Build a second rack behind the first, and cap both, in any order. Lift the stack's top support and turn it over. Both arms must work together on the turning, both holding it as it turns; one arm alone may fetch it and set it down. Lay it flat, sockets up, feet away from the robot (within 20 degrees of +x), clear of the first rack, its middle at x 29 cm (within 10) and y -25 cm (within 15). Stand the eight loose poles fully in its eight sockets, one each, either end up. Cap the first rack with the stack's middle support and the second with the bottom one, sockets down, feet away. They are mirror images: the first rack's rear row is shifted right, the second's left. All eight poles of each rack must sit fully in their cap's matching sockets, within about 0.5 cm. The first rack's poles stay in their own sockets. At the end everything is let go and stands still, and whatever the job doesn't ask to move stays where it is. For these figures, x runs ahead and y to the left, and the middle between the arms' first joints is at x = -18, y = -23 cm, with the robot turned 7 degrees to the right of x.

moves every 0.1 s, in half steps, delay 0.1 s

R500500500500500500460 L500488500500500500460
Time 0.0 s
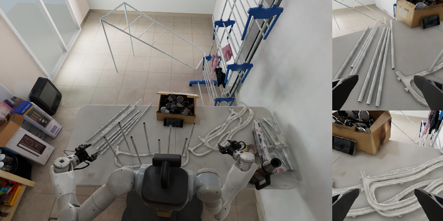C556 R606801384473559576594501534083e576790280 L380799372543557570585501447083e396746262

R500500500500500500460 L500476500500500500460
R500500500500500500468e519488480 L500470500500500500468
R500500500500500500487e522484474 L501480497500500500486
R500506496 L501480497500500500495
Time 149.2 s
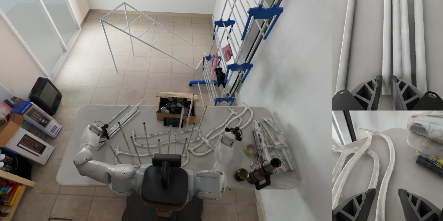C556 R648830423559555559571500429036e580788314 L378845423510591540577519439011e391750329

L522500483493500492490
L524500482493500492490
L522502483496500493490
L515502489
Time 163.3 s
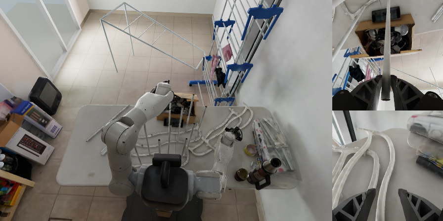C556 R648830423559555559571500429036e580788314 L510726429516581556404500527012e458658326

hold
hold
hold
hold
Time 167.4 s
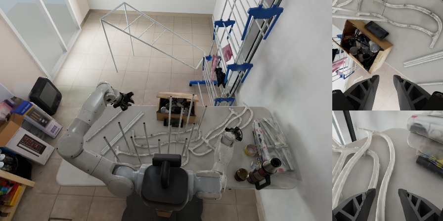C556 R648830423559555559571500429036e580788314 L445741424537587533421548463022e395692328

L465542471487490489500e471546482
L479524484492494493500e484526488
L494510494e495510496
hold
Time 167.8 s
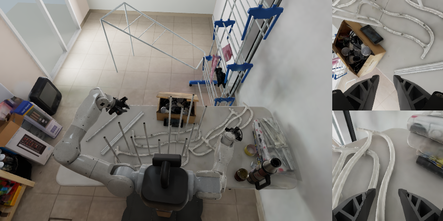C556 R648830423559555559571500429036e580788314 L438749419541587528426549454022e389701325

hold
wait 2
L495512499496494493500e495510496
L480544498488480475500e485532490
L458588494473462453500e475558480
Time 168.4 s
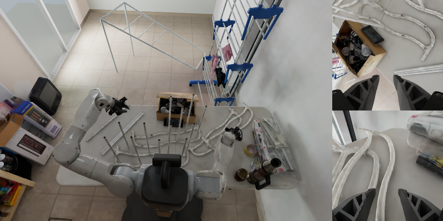C556 R648830423559555559571500429036e580788314 L438751419544585528431552450022e388704324

L429630488462444437500e469582467
L401660476457426428500e471596450
L376688456452412428500e476600431
L358710429451404434500e486598418
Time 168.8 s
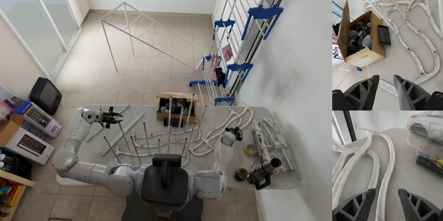C556 R648830423559555559571500429036e580788314 L422778416568565533490554416022e382720315

L348720396451402443500e497584410
L351712364452406456500e506572406
L378682355459418468500e511556415
L407640366466438480500e512534433
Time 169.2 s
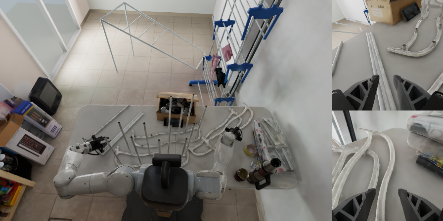C556 R648830423559555559571500429036e580788314 L392821393558554560565514425022e382737298

L445586407478462490500e509518460
L478530466494486497500e503506485
L497504495
hold
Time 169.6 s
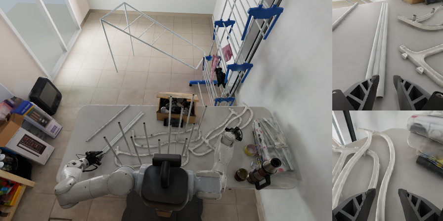C556 R648830423559555559571500429036e580788314 L382837378548559566581500441022e383741290

hold
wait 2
L501504502
L502508503
L500508504
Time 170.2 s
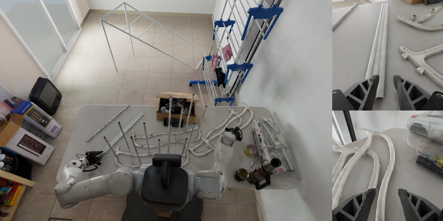C556 R648830423559555559571500429036e580788314 L382837378548558566581500441022e383741290

L500506504
L500508504498502501500
L500510504
L500508504
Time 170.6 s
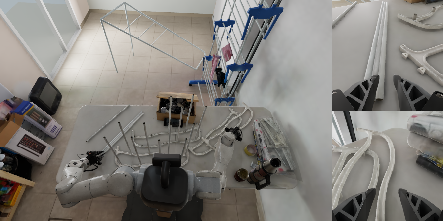C556 R648830423559555559571500429036e580788314 L383839379548559565581500441022e384743291

L499508503
L499508503
L499508503
L502508503
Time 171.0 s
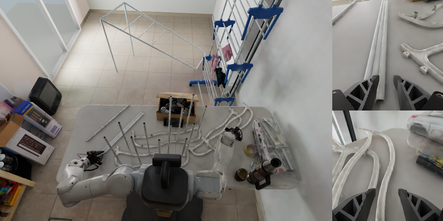C556 R648830423559555559571500429036e580788314 L383840379548559565580500441022e384745292

L501510502500502500500
L500510504
L499508505
L499508503
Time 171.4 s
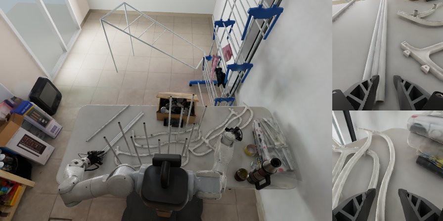C556 R648830423559555559571500429036e580788314 L383842380549559565580500440022e385747292

L499510498
L499510498
L498510501
L498508501
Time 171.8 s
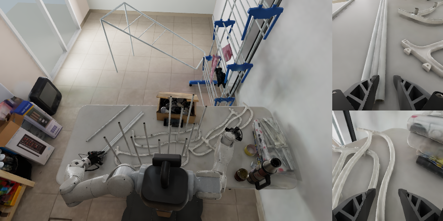C556 R648830423559555559571500429036e580788314 L383843380549559565580500440022e385749293

L500508500
L501510497
L501512497
L499512498
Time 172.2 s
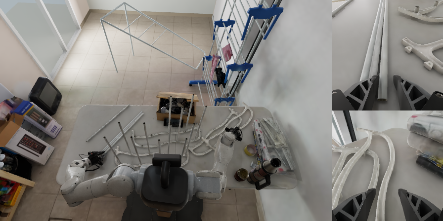C556 R648830423559555559571500429036e580788314 L383845380549558565580500440022e386751293

L498508501
L498504501
hold
hold
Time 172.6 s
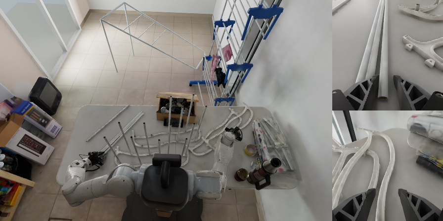C556 R648830423559555559571500429036e580788314 L383846380549559565580500440022e386752293

hold
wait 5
L500500500498500501478
L500500500498500501478
L499500498500500500489
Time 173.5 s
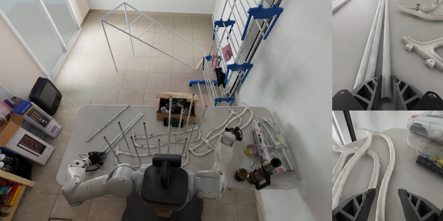C556 R648830423559555559571500429036e580788314 L383846380549559565580500440011e386752293

L499500498500502500489
L500500500500500500489
L501486502
L500470500
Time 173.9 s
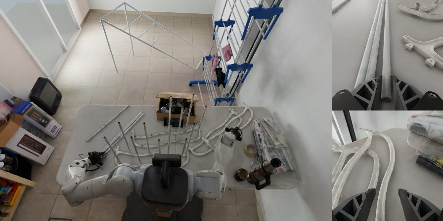C556 R648830423559555559571500429036e580788314 L383846380549559564580500440011e386750293

L502432503
L502408503
L511440503
L511442499
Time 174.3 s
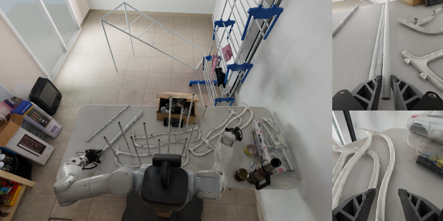C556 R648830423559555559571500429036e580788314 L382833380548559565580500440011e383738291

L505412501
L504434507
L506478506e506510483
L505498501e505512493
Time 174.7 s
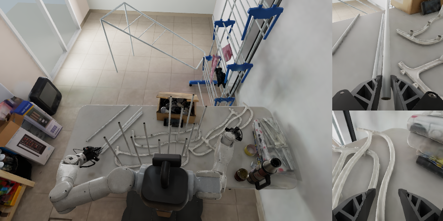C556 R648830423559555559571500429036e580788314 L383822380548560564580500440011e384735284

L503494505
L503494505
L503494505
L502496503
L501496502
hold
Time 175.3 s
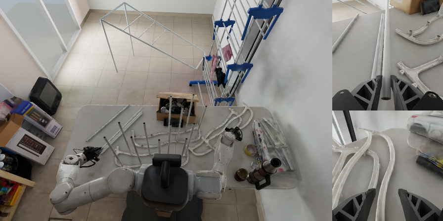C556 R648830423559555559571500429036e580788314 L383822380549559564580500440011e384736283

hold
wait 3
L502490515504502502490e499502503
L507456553517506506490e499508505
L515406599535510512490e499514510
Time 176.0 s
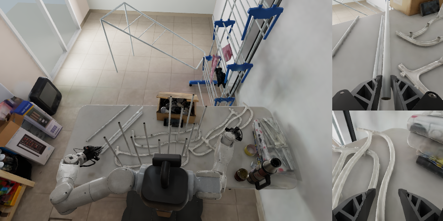C556 R648830423559555559571500429036e580788314 L383819383549558566579502439011e384737283

L523350637550512520490e500518516
L528296654564514523490e499522522
L534244649576514528490e499524526
L537200622583510533490e500522528
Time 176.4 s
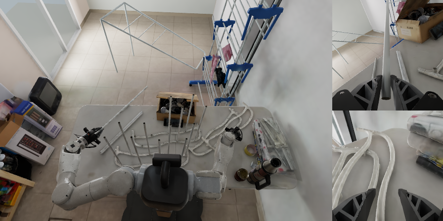C556 R648830423559555559571500429036e580788314 L388785410548536580571538441011e384741286

L541168580587506535490e501520530
L526300533551502521490e499512519
L527300503553502520490e499510519
L532232475572498530490e501514527
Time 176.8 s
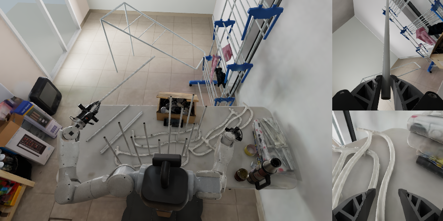C556 R648830423559555559571500429036e580788314 L394731424547503588557576468011e384744291

L529298474553498520490e500508521
L528332452548496519490e500506516
L527296422560492524490e500508521
L535280397564494523490e501504525
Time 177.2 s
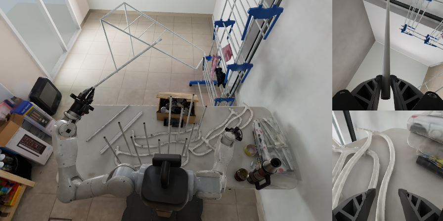C556 R648830423559555559571500429036e580788314 L399687416546473585542590506011e384746295

L529352414547494517490e499502519
L519416445529496511490e500502512
L509470479512498505490e500500504
L501494497
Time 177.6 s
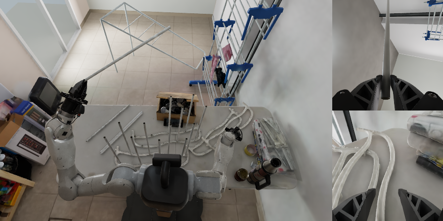C556 R648830423559555559571500429036e580788314 L404659401547454575532589534011e384747299

hold
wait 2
L508498502499502503490e498494501
L532492504498504508490e495484507
L567484508498508517490e491468517
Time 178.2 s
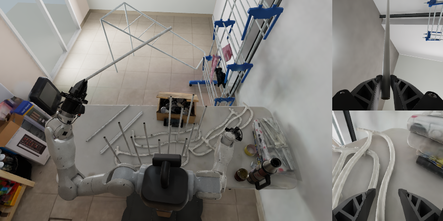C556 R648830423559555559571500429036e580788314 L406658401548455575530589534011e384746300

L601480507501514527490e488454523
L628482505501518534490e486438529
L649486502501518541490e488424532
L668496496500518548490e494412533
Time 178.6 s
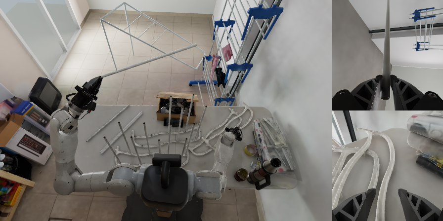C556 R648830423559555559571500429036e580788314 L428655402564467569515594532011e382735304

L677514491499518554490e500402532
L679534487499520558490e509394532
L675552480499518563490e518384524
L659568476500514564490e530380513
